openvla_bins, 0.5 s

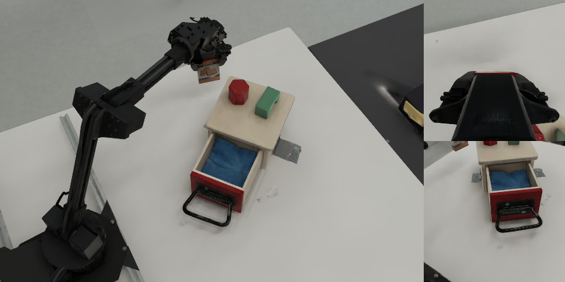R -10 -172 1082, -1 21 98, 97 -22 6, 49. Camera 977, -1 -52 -85

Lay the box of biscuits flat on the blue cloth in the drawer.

113 151 88 103 139 140 30
